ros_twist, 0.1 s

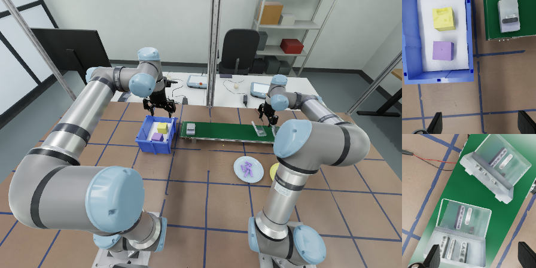R 670 -354 183, 2 -6 -100, -89 -46 1, 88. L 489 254 362, 2 2 -100, -7 -100 -2, 87. Camera -115 29 936, 66 3 -75, 6 -100 2

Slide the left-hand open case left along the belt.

right_twist: {linear: {x: 0.034, y: -0.036, z: -0.068}, angular: {x: -0.01, y: -0.01, z: -0.31}}
right_gripper: {position: 0.088}
left_twist: {linear: {x: 0.000, y: 0.000, z: 0.000}, angular: {x: 0.00, y: 0.00, z: 0.00}}
left_gripper: {position: 0.087}
